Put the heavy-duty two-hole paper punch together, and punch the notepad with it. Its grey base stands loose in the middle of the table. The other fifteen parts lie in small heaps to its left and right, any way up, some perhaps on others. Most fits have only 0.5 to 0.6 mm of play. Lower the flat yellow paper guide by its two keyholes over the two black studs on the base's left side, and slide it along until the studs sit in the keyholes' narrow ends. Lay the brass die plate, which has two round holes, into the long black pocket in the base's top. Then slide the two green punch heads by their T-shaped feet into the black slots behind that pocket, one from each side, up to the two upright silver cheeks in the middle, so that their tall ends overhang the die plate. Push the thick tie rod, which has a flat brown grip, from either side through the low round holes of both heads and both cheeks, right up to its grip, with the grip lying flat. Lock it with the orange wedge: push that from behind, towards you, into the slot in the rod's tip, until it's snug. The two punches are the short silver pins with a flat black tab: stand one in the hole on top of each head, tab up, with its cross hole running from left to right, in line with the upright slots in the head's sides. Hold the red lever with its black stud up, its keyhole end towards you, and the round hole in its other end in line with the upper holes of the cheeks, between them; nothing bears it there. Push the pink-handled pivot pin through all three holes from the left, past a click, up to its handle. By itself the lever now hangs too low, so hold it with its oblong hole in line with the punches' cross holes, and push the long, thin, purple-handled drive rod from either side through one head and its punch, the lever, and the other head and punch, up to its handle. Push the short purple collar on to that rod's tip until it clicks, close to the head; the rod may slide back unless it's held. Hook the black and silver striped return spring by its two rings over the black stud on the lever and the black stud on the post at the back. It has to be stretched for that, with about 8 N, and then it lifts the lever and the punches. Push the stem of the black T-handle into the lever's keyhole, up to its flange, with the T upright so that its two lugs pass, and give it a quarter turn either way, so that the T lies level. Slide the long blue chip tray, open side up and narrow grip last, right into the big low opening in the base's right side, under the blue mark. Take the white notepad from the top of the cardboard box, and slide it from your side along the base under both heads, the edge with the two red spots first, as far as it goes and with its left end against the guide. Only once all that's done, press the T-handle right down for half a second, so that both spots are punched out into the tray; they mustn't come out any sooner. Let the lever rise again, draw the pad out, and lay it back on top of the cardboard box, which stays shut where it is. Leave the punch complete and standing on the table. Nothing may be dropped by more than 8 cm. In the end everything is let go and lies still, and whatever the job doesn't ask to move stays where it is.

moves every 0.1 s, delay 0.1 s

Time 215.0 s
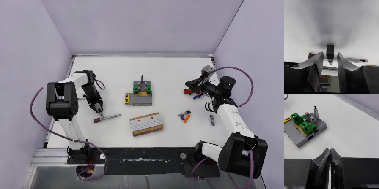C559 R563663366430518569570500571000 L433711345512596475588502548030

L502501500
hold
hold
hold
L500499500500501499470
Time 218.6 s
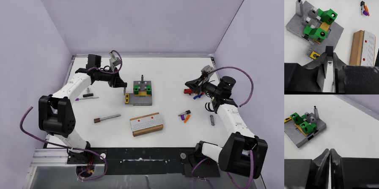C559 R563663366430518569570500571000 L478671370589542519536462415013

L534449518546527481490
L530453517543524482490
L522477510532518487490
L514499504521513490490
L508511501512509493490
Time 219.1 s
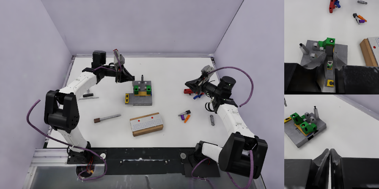C559 R563663366430518569570500571000 L489664375598521507509494401013

L504520498506506496490
L502512499505504497490
L502501499506503497490
L502492500507503496490
L502490500507503496490
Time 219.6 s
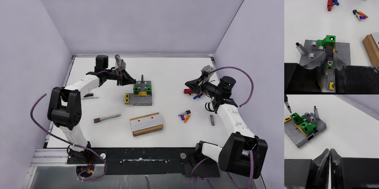C559 R563663366430518569570500571000 L490671375598519504505496400013

L502490499505503497490
L501491498504503497490
L501492498503503497490
L501493499503502498490
L500495499
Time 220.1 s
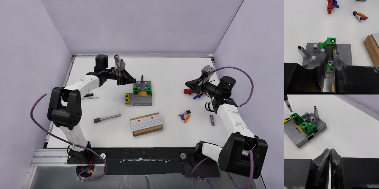C559 R563663366430518569570500571000 L491670375599517503503500400013

L500498499
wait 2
L501502499
L502505499500499501490
L502505499
L503505500500499502490
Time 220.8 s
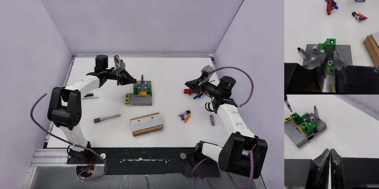C559 R563663366430518569570500571000 L491670374599516502501501400013

L504506501
L503506501
L502507502500498502490
L501507503500498502490
L500505505501498502490
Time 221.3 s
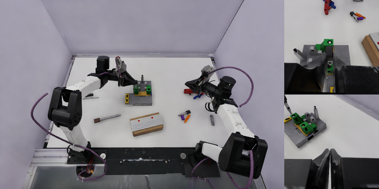C559 R563663366430518569570500571000 L492671373599516500500500400013

L500505505501497502490
L500506505501497502490
L500506505500497502490
L500506505500498502490
L500505504
L500504503
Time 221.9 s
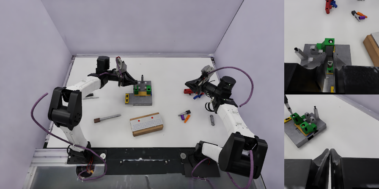C559 R563663366430518569570500571000 L492671374599517502502501400013

L500504502
L500503501
hold
hold
L500498500
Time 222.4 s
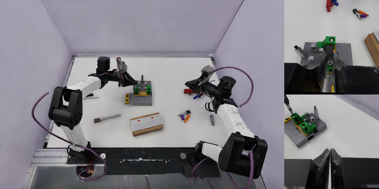C559 R563663366430518569570500571000 L492673374598518502502500400013

L500497500
L500497501
L500496501
L500496501
L500497501
hold
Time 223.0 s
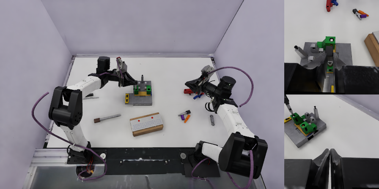C559 R563663366430518569570500571000 L492673374598518502502500400013

hold
hold
L500500499
hold
hold
hold
L500500499
L500501500
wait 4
L501501500
L501502500
hold
hold
L499502500500500499490
L498501500
